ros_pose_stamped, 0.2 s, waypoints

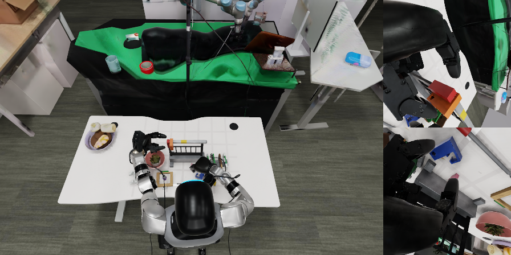R 283 -57 63, 2 5 -100, 51 86 5, 54, tips -10 56 129, -3 120 127, -44 50 62. L 410 123 223, -8 -100 1, -99 9 7, 54, tips -17 -54 127, -18 -119 126, -52 -47 58. Camera -146 11 1138, 57 -3 -82, -7 -100 -1
right_pose: {position: {x: 0.2826, y: -0.0565, z: 0.0631}, orientation: {x: 0.262, y: 0.965, z: 0.024, w: 0.002}}
right_gripper: {position: 0.0540}
right_thumb: {thumb_x: -0.0096, thumb_y: 0.0557, thumb_z: 0.1291}
right_index: {index_x: -0.0032, index_y: 0.1204, index_z: 0.1275}
right_middle: {middle_x: -0.0437, middle_y: 0.0504, middle_z: 0.0620}
left_pose: {position: {x: 0.4096, y: 0.1230, z: 0.2228}, orientation: {x: 0.494, y: -0.499, z: 0.462, w: 0.542}}
left_gripper: {position: 0.0542}
left_thumb: {thumb_x: -0.0168, thumb_y: -0.0536, thumb_z: 0.1274}
left_index: {index_x: -0.0180, index_y: -0.1194, index_z: 0.1264}
left_middle: {middle_x: -0.0516, middle_y: -0.0473, middle_z: 0.0584}

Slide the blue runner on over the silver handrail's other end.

right_pose: {position: {x: 0.2801, y: -0.0549, z: 0.0525}, orientation: {x: 0.254, y: 0.967, z: 0.015, w: 0.000}}
right_gripper: {position: 0.0509}
right_thumb: {thumb_x: -0.0096, thumb_y: 0.0554, thumb_z: 0.1291}
right_index: {index_x: -0.0032, index_y: 0.1206, index_z: 0.1275}
left_pose: {position: {x: 0.4096, y: 0.1229, z: 0.2227}, orientation: {x: 0.494, y: -0.499, z: 0.463, w: 0.541}}
left_gripper: {position: 0.0599}
left_thumb: {thumb_x: -0.0168, thumb_y: -0.0537, thumb_z: 0.1273}
